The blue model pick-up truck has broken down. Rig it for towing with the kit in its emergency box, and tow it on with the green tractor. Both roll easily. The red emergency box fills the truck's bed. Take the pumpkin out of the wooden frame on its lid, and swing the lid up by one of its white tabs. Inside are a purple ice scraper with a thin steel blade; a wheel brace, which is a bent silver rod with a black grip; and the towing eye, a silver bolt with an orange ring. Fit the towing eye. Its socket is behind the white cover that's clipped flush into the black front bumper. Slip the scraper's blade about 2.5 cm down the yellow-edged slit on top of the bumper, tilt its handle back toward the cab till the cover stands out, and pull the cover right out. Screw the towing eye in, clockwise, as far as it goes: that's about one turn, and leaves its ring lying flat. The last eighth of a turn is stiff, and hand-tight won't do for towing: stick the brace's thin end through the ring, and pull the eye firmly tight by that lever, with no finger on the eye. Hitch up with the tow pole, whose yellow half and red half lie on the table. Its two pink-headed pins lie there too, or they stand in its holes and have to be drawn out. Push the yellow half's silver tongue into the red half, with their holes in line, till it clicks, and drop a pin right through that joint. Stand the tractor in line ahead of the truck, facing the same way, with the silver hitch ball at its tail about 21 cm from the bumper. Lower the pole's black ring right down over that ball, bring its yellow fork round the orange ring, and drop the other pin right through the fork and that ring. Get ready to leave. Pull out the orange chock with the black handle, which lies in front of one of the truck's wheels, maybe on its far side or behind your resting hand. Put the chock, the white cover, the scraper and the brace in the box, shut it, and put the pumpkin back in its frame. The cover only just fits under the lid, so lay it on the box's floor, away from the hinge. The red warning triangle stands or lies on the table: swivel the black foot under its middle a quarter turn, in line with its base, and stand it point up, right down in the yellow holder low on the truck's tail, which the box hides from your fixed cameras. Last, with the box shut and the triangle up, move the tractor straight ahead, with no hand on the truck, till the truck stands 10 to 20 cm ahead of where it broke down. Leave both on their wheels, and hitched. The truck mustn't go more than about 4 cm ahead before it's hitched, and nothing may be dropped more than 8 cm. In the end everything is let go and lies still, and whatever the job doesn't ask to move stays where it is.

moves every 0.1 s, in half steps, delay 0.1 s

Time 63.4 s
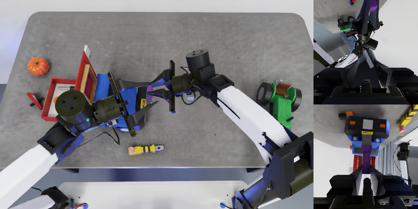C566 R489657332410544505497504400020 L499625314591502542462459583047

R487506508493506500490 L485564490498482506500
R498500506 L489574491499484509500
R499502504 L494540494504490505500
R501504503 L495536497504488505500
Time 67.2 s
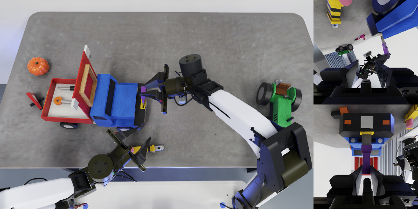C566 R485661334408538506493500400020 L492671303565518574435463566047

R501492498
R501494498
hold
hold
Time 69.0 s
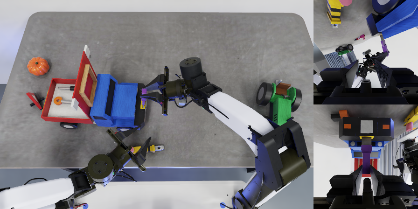C566 R485665333407537506494500400020 L492671303565518574435463566047

R499520502
R499516502
R500512500
R502506501
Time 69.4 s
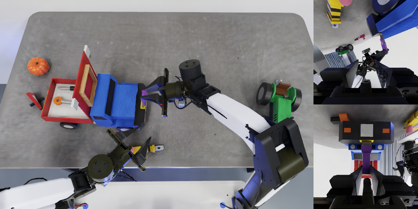C566 R485667333407537506494500400020 L492671303565518574435463566047

R502506501
R500506500
R500506500
R500504500
hold
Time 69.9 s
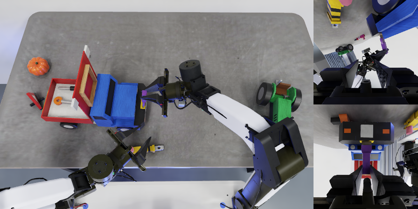C566 R485668333407537505494500400020 L492671303565518574435463566047

hold
R493504500500502486490
R483506501500502474490
R480510501499502466490
R481514500497500465490
R482516498498500463490
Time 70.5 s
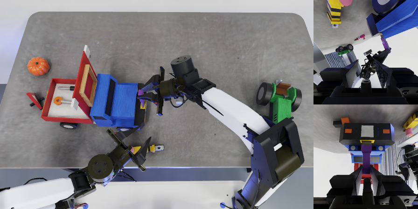C566 R482668334414551506493500400020 L492671303565518574435463566047

R482516498498500463490
R492514497499500476490
R495514497500500478490
R492514497498500477490
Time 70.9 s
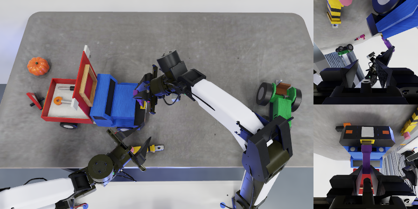C566 R479670334424565505494501400020 L492671303565518574435463566047

R492516497499500476490
R492516497498500475490
R492514497498500475490
R494514498499500476490
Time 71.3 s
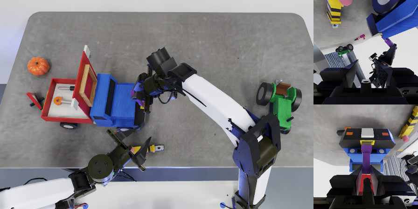C566 R477672334434575504494500400020 L492671303565518574435463566047

R498510496499500483490
R502506497500500493490
R504504498
R503504499
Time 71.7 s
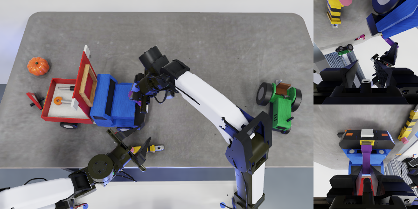C566 R476673334440580504494501400020 L492671303565518574435463566047

R503504499
R503504499
R503504499
R503502499
R503502499
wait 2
R498482499500500507490 L495508471495510497500
R496462499500500514490 L491516441489520495500
R493456500502500518490 L495518446491520496500
R487436501502500523490 L493514452488524497500
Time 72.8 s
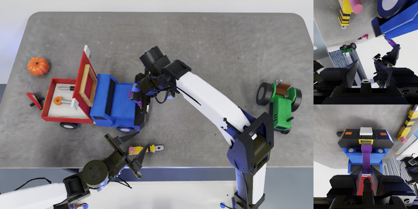C566 R476671333438578504495500400020 L491673297570518569438467572047

R483420503502500525490 L490508450486528496500
R486434503501500520490 L495508463489522498500
R509452479503498521490 L497502483490520501500
R528466454504494524490 L493486496491522496500
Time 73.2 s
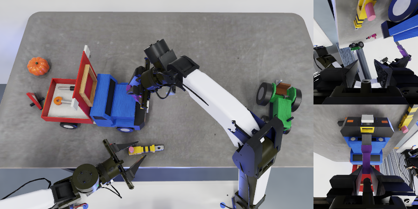C566 R475662333430571505494501400020 L489674290579521557448473581047

R534458448505492529490 L496480495489526495500
R531458449508492532490 L499474502488528497500
R531462446510492533490 L500466512489528498500
R528464447508490532490 L500462512491528496500
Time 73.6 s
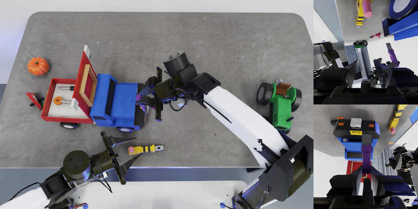C566 R484658322421561504497502400020 L487670292586523545459481589047

R526464445507490533490 L500464512491528496500
R527470441504490534490 L498464511491528496500
R522470445504490531490 L499466509491526496500
R511470464505492522490 L501478503492518497500
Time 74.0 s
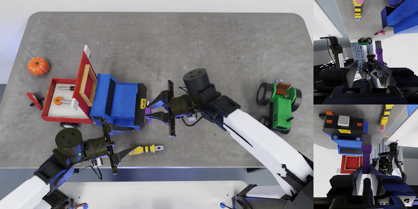C566 R490655311412547501501503400020 L486663296593523530472488595047

R505474470504492519490 L500480500496516499500
R506480468502492518490 L497480501497514498500
R506480468501492517490 L497480501498514499500
R505478474502492516490 L499484502498512499500
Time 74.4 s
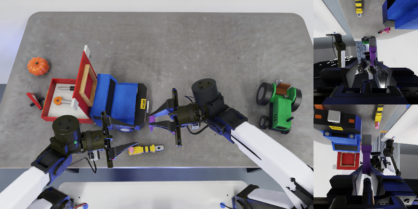C566 R492654304408539498504504400020 L486660297595524521481492598047

R503480481503492514490 L499484502498510499500
R502482482502494511490 L497486501498508499500
R502482482502494511490 L498488499498508499500
R504482483502494511490 L500488500498508499500
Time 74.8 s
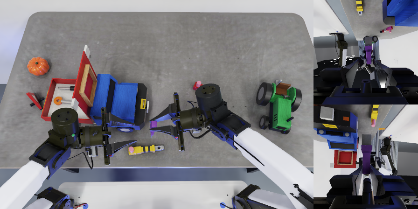C566 R493654301406535495506503400020 L486658298596524516485494599047

R504482483502494511490 L499488502501508498500
R502482487502496511490 L497488501501506498500
R498482492503496509490 L499492497
R498482496503496507490 L501494498
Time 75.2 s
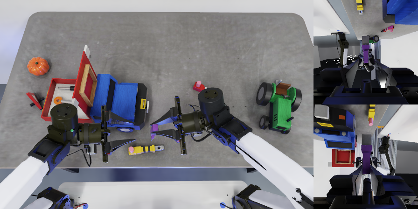C566 R494654298405531494508503400020 L485657298596524512488495599047

R499482497503496507490 L501494498
R499482497503496507490 L501494498
R498482496504496505490 L501494498
R499486497 L501496498
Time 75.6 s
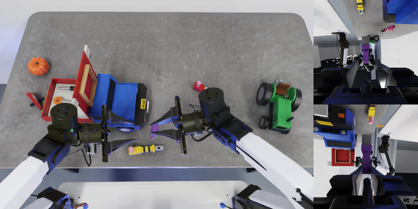C566 R494653298405530493509504400020 L485657298596524512489495599047

R500492500
hold
hold
hold
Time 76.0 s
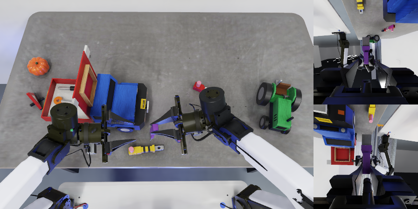C566 R494652298405529492509505401020 L485656298597523511489495599047

L522504503497504505500
L539508506495508508500
L531512508495504508500
L524512506497502508500
L526510505498500506500
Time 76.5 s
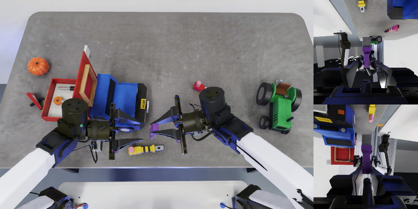C566 R494652298405529492509505401020 L491657298596527506495497600047

L523512505
L516508505498498503500
L513506506
L513506506
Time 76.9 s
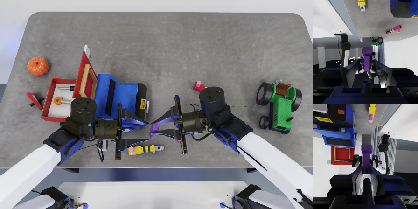C566 R494652298405529492509505401020 L495659298595529505496497600047

L513506506
L514506504
L516506505
L508506505
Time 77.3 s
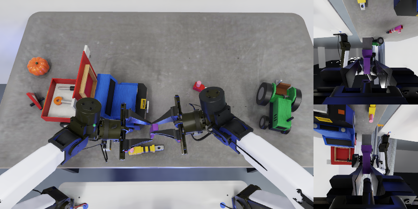C566 R494652298405529492509505401020 L498659298595530504496498600047

L502504504
L501502503
L501504503500498500460
L499504504500498500460
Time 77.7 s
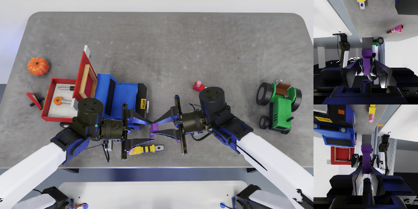C566 R494652298405529492509505401020 L499659299595530505496497600039

L499504504497498501469
L499506502497498501481
L500504500497498501481
L499504502497498501481
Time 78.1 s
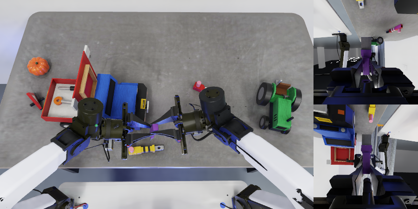C566 R494652298405529492510505401020 L499659299596529505496497600020

hold
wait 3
R500498500500502500520
R500498500500502500520
R500500500500500500515
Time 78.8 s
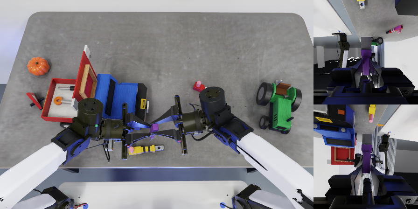C566 R494651298404528493509505401030 L499660299595530506494499600020

R501506498 L501492498
R499504497 L501492498
L501494498
L503496499
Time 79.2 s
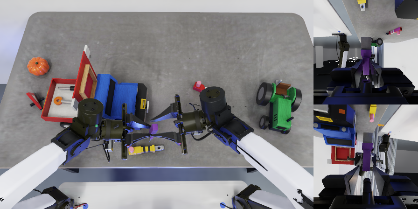C566 R494651298404529493509505401038 L498661299595530506494500600020

R526494500 L501496498
R553486503
R565480502500500500507
R566482498500498500507
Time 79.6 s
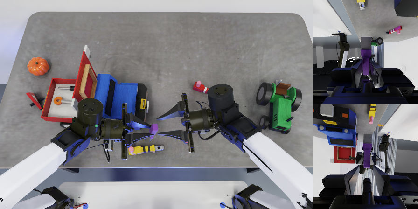C566 R499650299404529494508505400038 L499660299595530506494499600020

R545492508499498490500 L477504480503504509490
R526502519500500478500 L456510462507506519490
R518510524499504473500 L445516452506508523490
R519514526499506468500 L439520455504506527490
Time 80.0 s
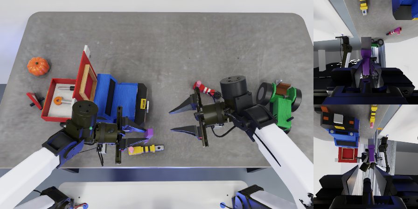C566 R508647303407536494508504400044 L493660295593535505497495600020

R516514530499506468500 L432516458505504529490
R516514530499506468500 L431516462505504529490
R519514529499506468500 L428516467505502529490
R521514530499506468500 L423514471505500529490
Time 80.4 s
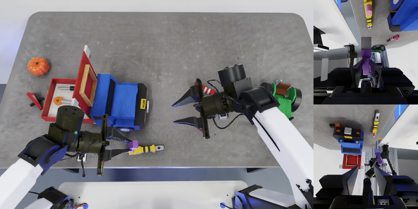C566 R511648309415553498505503400044 L481661287587550504501490600020

R519514529498506470500 L425512475505500529490
R519512529499506468495 L423512478504500531490
R519512529498508467495 L420510483504498531490
R520514528499506468500 L422510485503498528490
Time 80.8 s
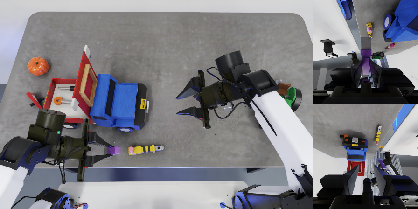C566 R514649315426568501501503400042 L467662285577564508501487599020

R520514528498506467500 L423510493500498529490
R520512528498506467500 L421510501499498531490
R521514526496506469500 L424510503500498529490
R521514526498508467500 L427512509497500529490
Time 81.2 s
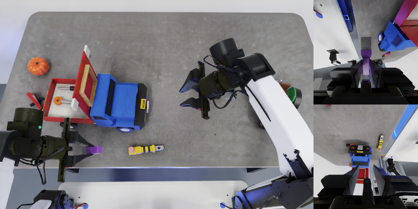C566 R517651322440580504497503400040 L452663286564576512499485599020

R522514529498508467500 L429512521496498531490
R520512528498506467500 L433514525496498528490
R516512513497504479500 L440516533496498528490
R510510499495502489500 L445520540493500529490
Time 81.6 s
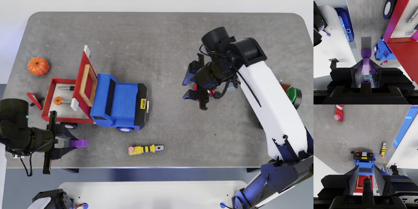C566 R520652328456589506495504400040 L439665291550586513500485599020

R507506497496502495500 L447520544493498529490
R506506499 L453522550494498532490
R506506499 L458524556494500532490
R506506499 L462524559493500529490
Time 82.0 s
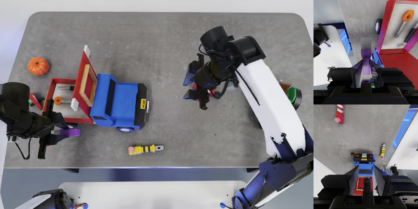C566 R520652328457590505495503400040 L431668301535593509502489599020

R503504499 L468526560493500529490
L473526559492502531490
L475526556493502529490
L479516532494500520490
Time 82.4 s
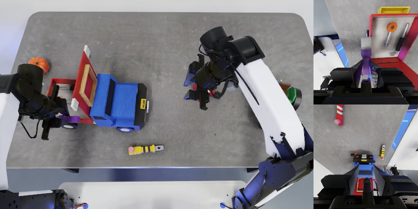C566 R521653327459591504494502400040 L427673314520598506507493600020

L484514525493500517490
L486512525493500517490
L487514523493500517490
L485512519495500516490
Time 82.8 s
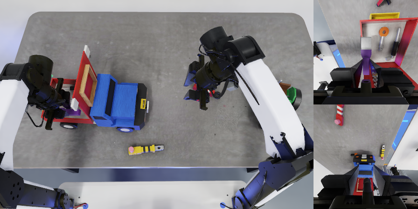C566 R521653327459591504494502400040 L425676321511599503509496600020

L486510515496500514490
L488508511495498511490
L489506510495498511490
L488508507495500511490
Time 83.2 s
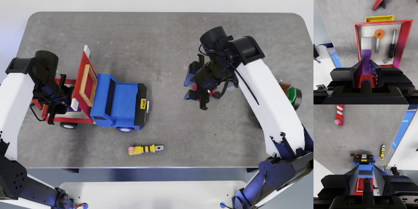C566 R521653327459591504494502400040 L425677325506600502510497599020

L488508507495500511490
L488506507496500509490
L490504501497498508490
L491502496497498508490
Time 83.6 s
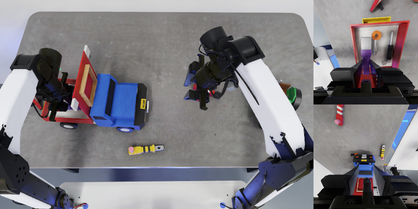C566 R521653327459591504494502400040 L424678327503600502510498599020

L492502495496498507490
L490502493497498505490
L490502493497498505490
L493502493
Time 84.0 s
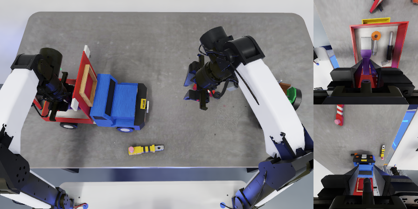C566 R521653327459591504494502400040 L424678327502600502510498599020

L496502495
L498502496
hold
hold
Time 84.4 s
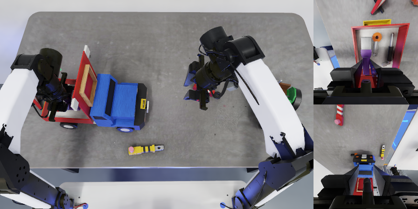C566 R521653327459591504494502400040 L423678327500600501510499600020

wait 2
L500518500498500499490
L502538501498500496490
L502546504
L503544507
L504534508
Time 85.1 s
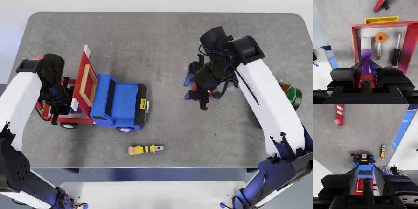C566 R521653327459591504494502400040 L423685326501600498509502600020

L504528508
L506514506
L504504505
L505500503501500498514
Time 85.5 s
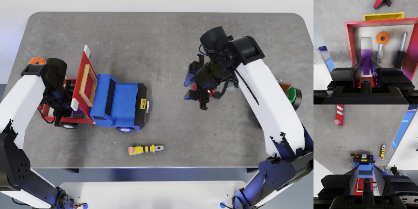C566 R521653327459591504494502400040 L423690326501600499509501600020

L505500503501500498509
L505500503501502498506
L503500502
L503500502
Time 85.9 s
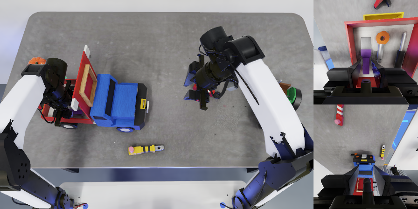C566 R521653327459591504494502400040 L423690326501600499509501600029

hold
L502478501
L502456501
L501442498
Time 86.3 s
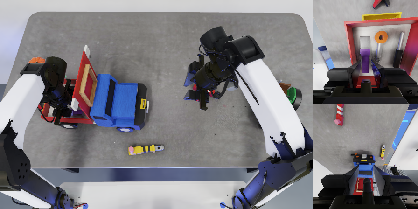C566 R521653327459591504494502400040 L423687327502600500509500600029

L500440493
L487458508
L477476523
L474490528
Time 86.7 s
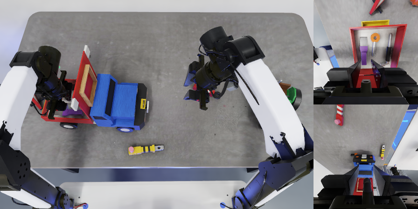C566 R521653327459591504494502400040 L422678329502600501509499600029

L486494515500502500500
L488494511
L487492513
L486494515
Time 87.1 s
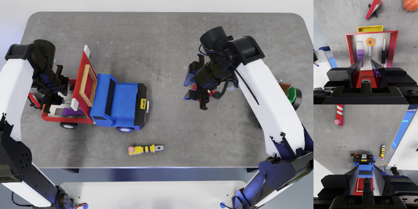C566 R521653327459591504494502400040 L419676333502600501510499600029

L488496511
L491496511499502502500
L491496511
L489496510
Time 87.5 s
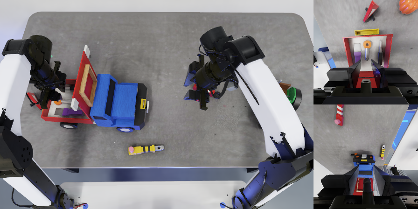C566 R521653327459591504494502400040 L417676336502600501510499599029

L488496507
L492498502
L494498498
L496500499
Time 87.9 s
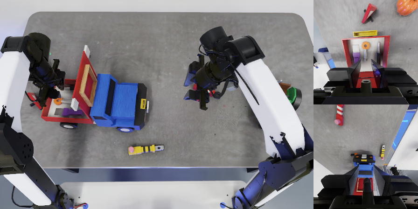C566 R521653327459591504494502400040 L416675338502600501511499599029

L496500499
L496500499
L496500499
hold
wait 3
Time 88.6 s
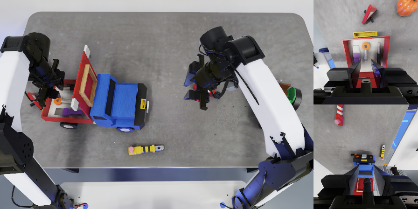C566 R521653327459591504494502400040 L416675338501600500511499599029

hold
L500528500
L502558501502498501500
L502564504
L502552508504496501500
L502544508
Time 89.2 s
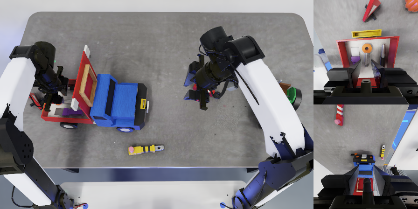C566 R521653327459591504494502400040 L416685337501600499510501599029

L501542506
L502526504
L502510504
L502502504503500499472
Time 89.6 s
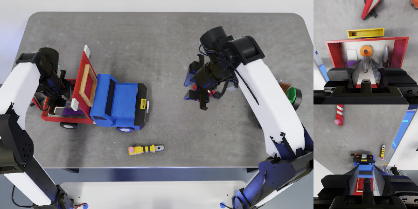C566 R521653327459591504494502400040 L416691337501600500510500600029

L502502501501500498472
L503502499501500498487
L503502499500500500488
L503502499500500500488
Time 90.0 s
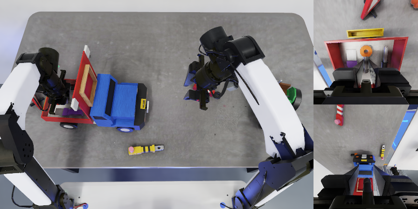C566 R521653327459591504494502400040 L416691338501600501510499600013

L503476499
L501450498
L500426500
L499416497
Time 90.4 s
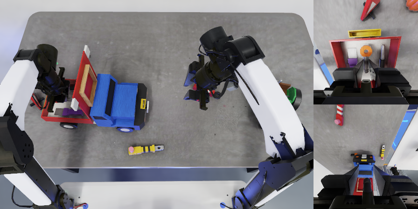C566 R521653327459591504494502400040 L416686338500600501510499600013

L500446493
L501480491
L501496496
hold
